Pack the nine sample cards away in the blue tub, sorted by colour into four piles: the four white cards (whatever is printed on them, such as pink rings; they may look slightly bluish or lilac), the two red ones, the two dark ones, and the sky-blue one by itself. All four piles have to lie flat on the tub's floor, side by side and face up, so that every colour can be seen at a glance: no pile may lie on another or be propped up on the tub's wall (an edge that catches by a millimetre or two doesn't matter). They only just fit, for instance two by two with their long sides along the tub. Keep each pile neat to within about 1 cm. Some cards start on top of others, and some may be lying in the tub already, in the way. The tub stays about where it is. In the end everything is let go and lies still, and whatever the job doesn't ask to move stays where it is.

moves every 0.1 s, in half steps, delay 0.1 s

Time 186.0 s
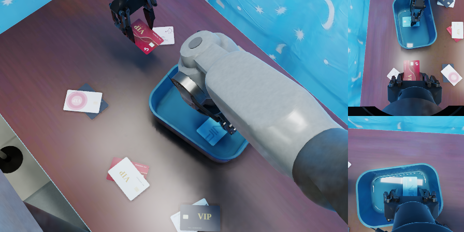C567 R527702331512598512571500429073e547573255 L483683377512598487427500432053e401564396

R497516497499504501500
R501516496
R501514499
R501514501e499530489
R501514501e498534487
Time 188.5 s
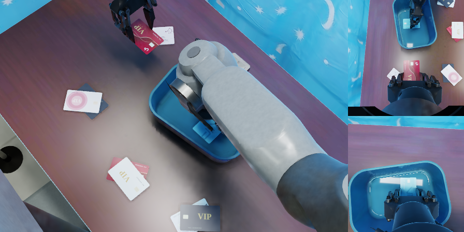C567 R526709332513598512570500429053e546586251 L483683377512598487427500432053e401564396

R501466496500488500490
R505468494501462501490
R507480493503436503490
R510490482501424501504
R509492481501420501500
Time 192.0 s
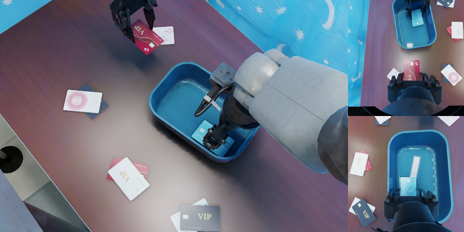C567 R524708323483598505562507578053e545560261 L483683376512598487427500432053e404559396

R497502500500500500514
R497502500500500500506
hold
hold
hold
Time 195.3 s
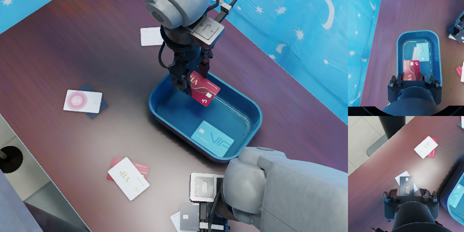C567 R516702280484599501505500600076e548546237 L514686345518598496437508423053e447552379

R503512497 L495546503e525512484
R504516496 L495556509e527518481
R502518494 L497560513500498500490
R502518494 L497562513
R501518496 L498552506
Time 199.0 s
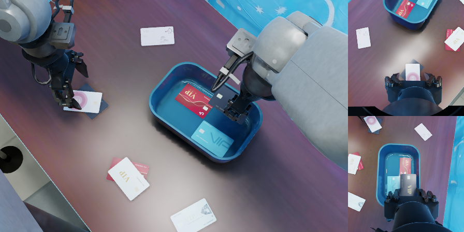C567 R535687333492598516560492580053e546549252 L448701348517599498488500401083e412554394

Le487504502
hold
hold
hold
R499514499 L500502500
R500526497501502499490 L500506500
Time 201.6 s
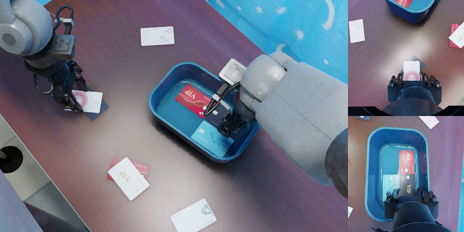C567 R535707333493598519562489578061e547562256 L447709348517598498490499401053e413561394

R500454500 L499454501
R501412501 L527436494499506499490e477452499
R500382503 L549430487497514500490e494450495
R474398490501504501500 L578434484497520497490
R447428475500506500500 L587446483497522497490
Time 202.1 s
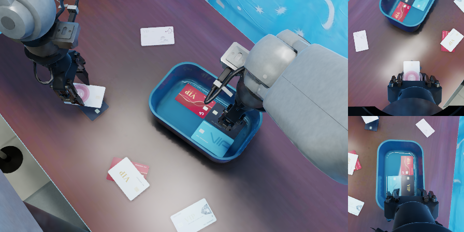C567 R533691332493598518562490578061e547553252 L452696346516599495482498402053e412553394

R405472450497508503506e496464483 L590452483497524500490
R382494440498512506506e497480495 L591454487499524499490
R372506427493510505509 L598464488497524497490
R367506427493510505506 L597474487497524500490e587462457
R366522432496510507507 L603486490499524499490e599468446
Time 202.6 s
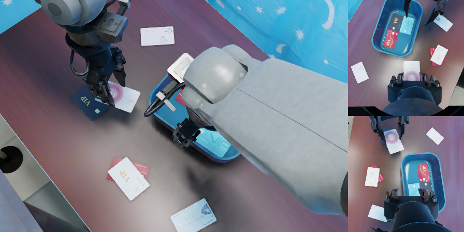C567 R509686319494598516570493571069e547548248 L473686340513598487461493408053e426544388

R367538430495510509505e498540536 L604496491500526497490
R381560432493510507506e489548560 L601504491500526500490
R396574440493504505500 L601504485499526501490
R416566450495502506500 L587502489499520499490
R435548461495502506500e482534553 L572502494499514499490
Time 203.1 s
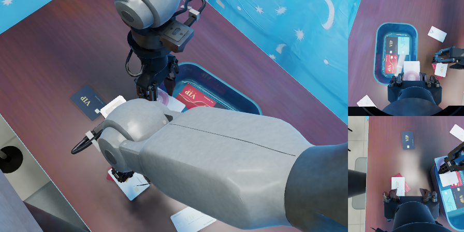C567 R482698305491598515576497564077e546560256 L497685335508598482440490420053e447542376

R468522479e484502542 L538502499500508500490
R492506491 L517500505
L502498504
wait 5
R500504500500500500507 L503514503
R500508500500500500507 L503528505
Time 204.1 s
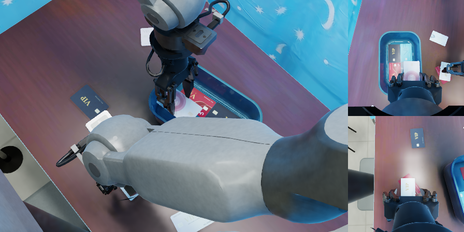C567 R476702301489599513577500564078e544564262 L504686334507598481436490424053e452545373

R501514499500502500505e486486528 L502544507500498500490
R501518496e485486532 L503554508500496500490
R507518495 L503558505
R504518498 L503558505500496500490e502560510
R501518499 L503548503e498554511
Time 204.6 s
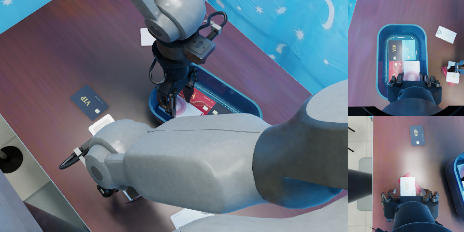C567 R477706301490599513578500563084e542563266 L505698336507598481438490422053e454553373

R498520496 L501540499
R497516497 L504526496
R497514497 L501520496
R497512500 L501512496
R499512499e495504509 L501506499
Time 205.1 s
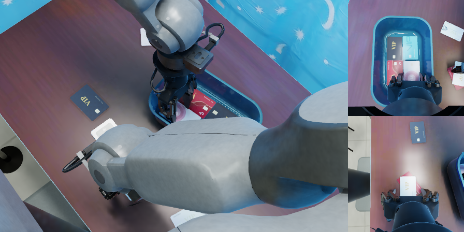C567 R477709300490599513578500563084e542565267 L505705336508598481439490422053e455561374

R497508500 Le493510507
R499506499 Le493512507
R500502500500502500461 L501502496500500500514
R499502499500502500461 L503500497500500500506
R496502499500500500472
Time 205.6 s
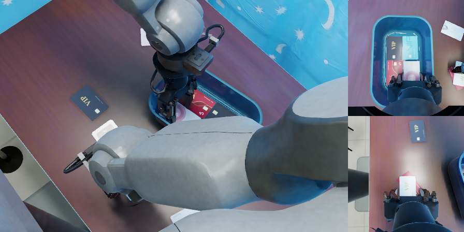C567 R477710301490599513578499563064e541566268 L505706336508598482438490422057e454563375

R496502499500500500491
R497502497500500500493
R497500497499500501493
R496500499499500501493
R499478499 L499476501
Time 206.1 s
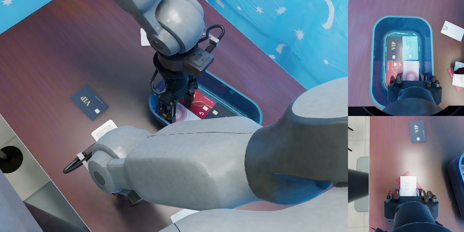C567 R477710301490599513578499563053e541565268 L505706336508598482439490422058e454562375

R500456500 L499452501
R512436516501498501490 L500410500
R523428528501496501490 L496384496
R538432544501494499504 L462408504498504496505
R544440553500492500500e483414498 L426448512498508493505
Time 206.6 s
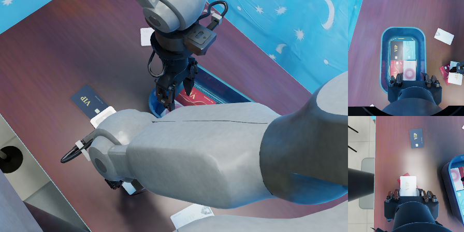C567 R478699302488599511576502565053e542555265 L504688337508598482438491422059e447550378

R552446562500492500490e479418503 L375488520498508493510
R558450565501490499490 L357504523498510490508e409464537
R556462566501490499490 L345530521497510492512e412486536
R558472567500490500490 L351544520498508490508
R558486570500490500504 L364560518498506493510
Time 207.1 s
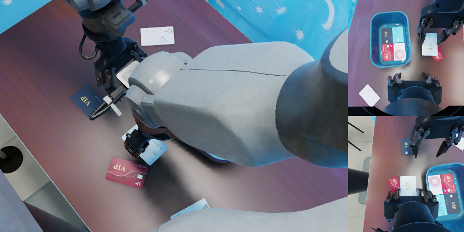C567 R488688315484598508570506571053e538540266 L474688345518596480431498427073e426542387

R561494573500490500500 L372570512497506495507
R558500570497488500490 L404556511496504496507e448542523
R558504570497488500490 L428540509497502500500e458532517
R548506561497490500490e498530520 L472518505
R543506551499492499490e506536511 L490506502
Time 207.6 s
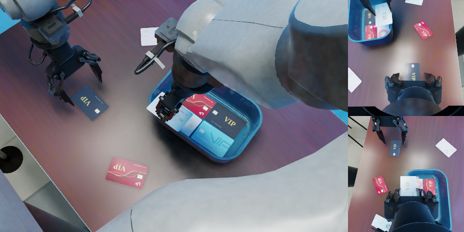C567 R502686331481598503562509578053e534540272 L450701348521595478428500431084e412550393

R520502531
R508500512
hold
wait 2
R501514501 L501504499
R501526501501502501490 L501508499
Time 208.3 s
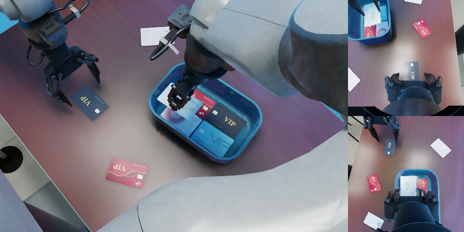C567 R506687337481598503560509579053e535545273 L450701348521595478428500431084e412550393

R501544499e518546492 L500514497
R502554494503502503490e521556489 L501516496
R500558494 L501518496
R502558494 L501520496
R503550497 L500520497
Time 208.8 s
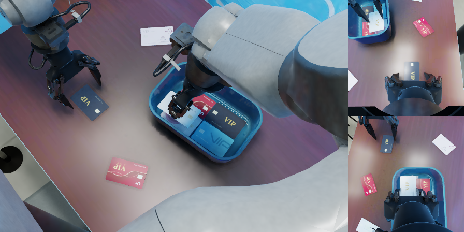C567 R506699336480598505561508579053e538554272 L450705348521595478428500431084e413554394

R500542497e509546492 L500518497
R499530499e511540488 L501514499
R496520496 L501512499
R501512499 L501510499
R504506501 L501510499
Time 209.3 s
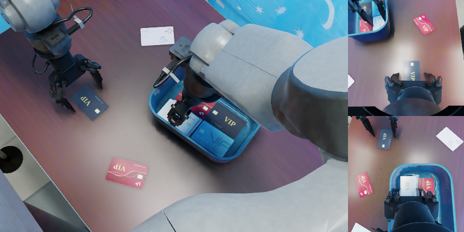C567 R505707336480598505560509579053e539563272 L450709348521595478428500430084e415557394

R504502501 L501506499
Re508508488 L501504499e493506502
R503500500501500499514e508508488 L501502499500500500461e493506502
R500500500501502501509 L499502499500500500461
R501500499500502500505 L499500499500500500472
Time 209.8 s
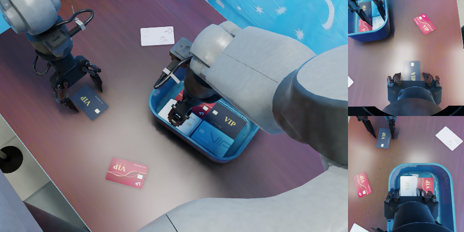C567 R505707336480598505561508579058e539564271 L450710347522595478428500431065e414559394

L496502502500500500490
L496502502500500500493
L496502502501500501493
L496502502501500501493
R500480500 L496482502
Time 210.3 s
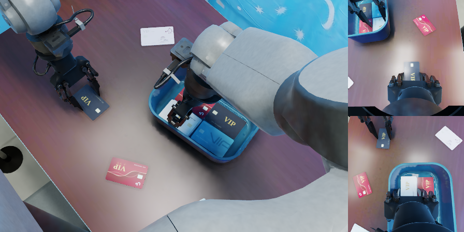C567 R506707336480598505561508579061e540564271 L451709347522595477428500431053e414558394

R500460500 L496460502
R502420504 L519436493
R503392503 L540426488499498499490
R488400489504494498500 L563432484501498496490
R473424470504488498500 L574444480
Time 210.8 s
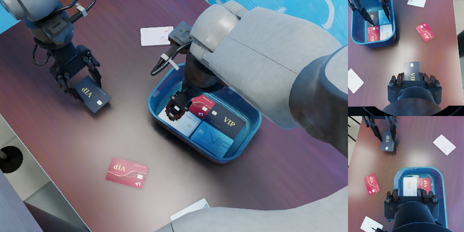C567 R505694335480598504561509579061e541555267 L453699348521595479429500430053e412550393

R442466435503478497510 L578448478501498496490e514484494
R426492418505472494510e497464489 L581450481e511486494
R411522402504470496514e495484503 L584460478501498496490
R413538402504470496509 L590470480
R420560413501472499510 L591484482503498497490
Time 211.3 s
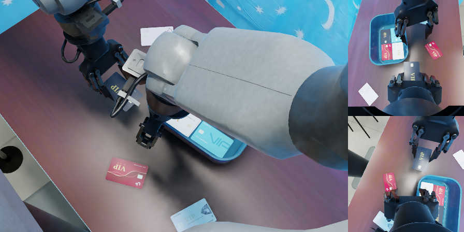C567 R489688318484598507543501590074e541546263 L475686342524595481431503428053e418545391

R426576418500476500506 L591496482504496496490
R445564441500484500506 L591500482504496496490
R459544453497488500500 L591502482
R480522480499494499500 L594500482503498497490e573504466
R492508491 L594502484504496496490e573504463
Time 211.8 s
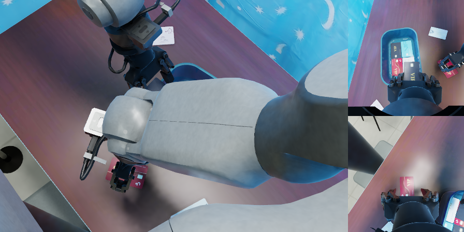C567 R476702304484599506529499596084e540556268 L497685338527595484433507426053e434548386

L592502483504498496490
L591502485503496497490
Re495492509 L592500483503496497490
Re494492510 L592500483503496497490
L577500485
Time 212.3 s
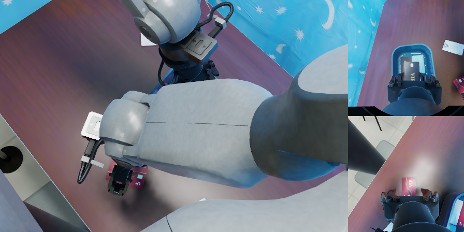C567 R475702303484599505528500596084e540556270 L520686333530595488436511424053e449551377

L562500491503498497490
L532500497
L510500495
hold
hold
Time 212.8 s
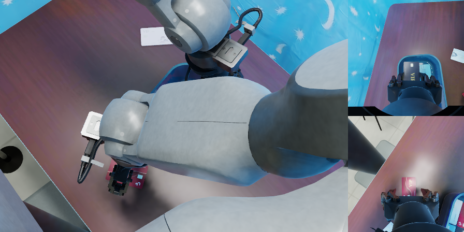C567 R475702303484599505528500596084e539556270 L531686332531594490437513423053e455554372

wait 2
R500504500 L500514500
R499508501 L500526500
R499514501 L502542504500498500490
R499518499 L505552507500496500490
R500522500 L505556507
R500522500 L506556505e501556501
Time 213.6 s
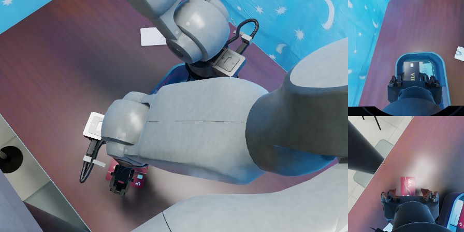C567 R476705304484599505529500596084e539558271 L531695332531595490438512422053e457561372

R499522499 L504546504e497550503
R497520497 L500538500
R497518497 L503524503
R497514497 L503518503
R499512499e505518494 L503510503
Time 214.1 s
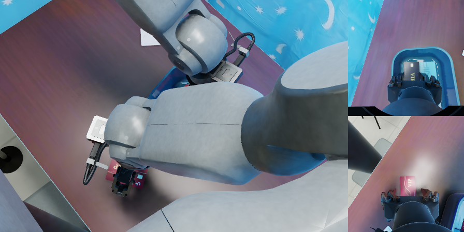C567 R476709304484599505529500596084e539561272 L531705333531595490439512422053e458570371

R499512499e507520493 L501506501
R497510497
R497506497
R499502499500500500461 L501500499499498499514
R500502500500500500461 L501500499499498499506
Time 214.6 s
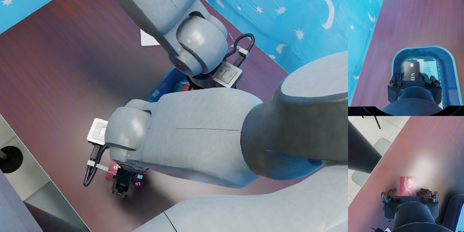C567 R475711304484599505528500596079e539564272 L532706333531594491439513422054e458571371

R500502500500500500472
R501502499500500500491
R500502497500500500493
R500500497500500500493
R500500497500500500493
R500476497 L499474499
R500452500 L499450499
